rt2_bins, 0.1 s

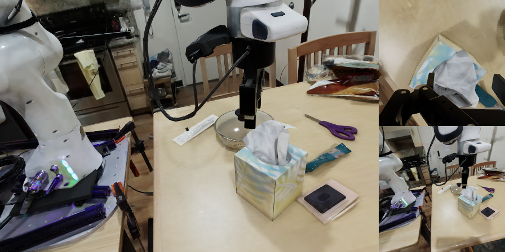R 478 -189 214, -1 1 -100, 51 86 0, 76. Camera 316 -590 478, 5 85 -53, 97 -17 -17

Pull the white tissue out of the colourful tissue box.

0 128 128 125 128 128 128 34
